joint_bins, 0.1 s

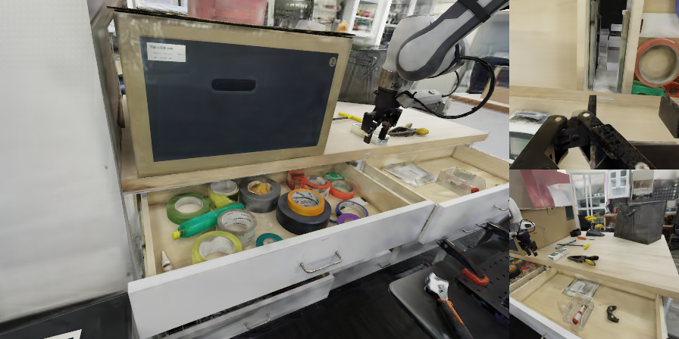R joints 19 12 -16 -132 -4 147 4, 540 12 50, 6 -9 -99, -2 100 -9, 64. Camera 33 704 313, 78 -41 -48, -42 -90 9

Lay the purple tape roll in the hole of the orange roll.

131 127 128 124 124 130 134 159
